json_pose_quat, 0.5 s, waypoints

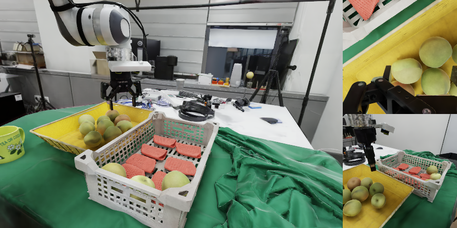R 582 120 148, -1 -6 -100, -87 50 -2, 86. Camera 93 -297 357, 86 38 -34, 42 -91 5
{"arm": {"position": [0.582, 0.120, 0.148], "rotation": [0.020, 0.499, -0.866, 0.021], "gripper": 0.086}}

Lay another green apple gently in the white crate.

{"arm": {"position": [0.622, 0.188, 0.134], "rotation": [0.018, 0.474, -0.880, 0.004]}}
